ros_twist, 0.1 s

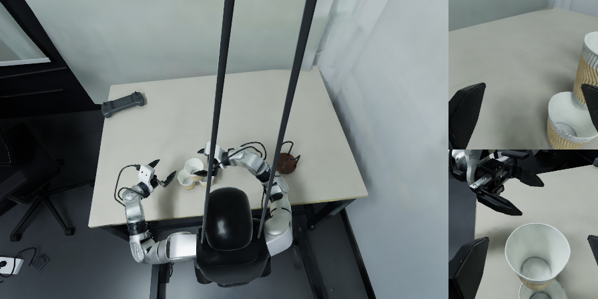R 298 91 207, 16 91 -38, 98 -19 -4, 82. L 317 221 160, 76 -62 -20, -63 -77 1, 81. Camera -131 16 1049, 49 -2 -87, -8 -100 -2

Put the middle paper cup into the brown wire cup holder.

right_twist: {linear: {x: -0.006, y: 0.013, z: -0.006}, angular: {x: 0.02, y: -0.01, z: 0.02}}
right_gripper: {position: 0.082}
left_twist: {linear: {x: 0.000, y: 0.000, z: 0.000}, angular: {x: 0.00, y: 0.00, z: 0.00}}
left_gripper: {position: 0.082}
